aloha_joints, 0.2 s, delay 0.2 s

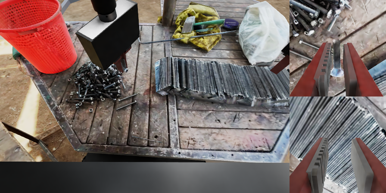R joints 66 77 -61 -88 -23 -77 -6, 393 -382 140, 1 1 -100, -57 82 0, 20. L joints -67 101 52 -79 10 -69 84, 416 67 116, 13 -4 -99, 81 -58 12, 10. Torso joints 132. Base. Head 0 57. Camera 109 0 417, 55 0 -84, 0 -100 1
[-1.163, 1.761, 0.907, -1.374, 0.166, -1.213, 1.471, 0.14, 1.149, 1.344, -1.063, -1.531, -0.397, -1.337, -0.106, 0.28, 0.132, 0.000, 0.000, 0.000, 0.000, 1.001]

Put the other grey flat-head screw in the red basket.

[-1.210, 1.519, 1.295, -1.117, 0.160, -1.442, 1.217, 0.00, 1.149, 1.344, -1.063, -1.531, -0.397, -1.337, -0.106, 0.26, 0.132, 0.000, 0.000, 0.000, 0.000, 0.999]
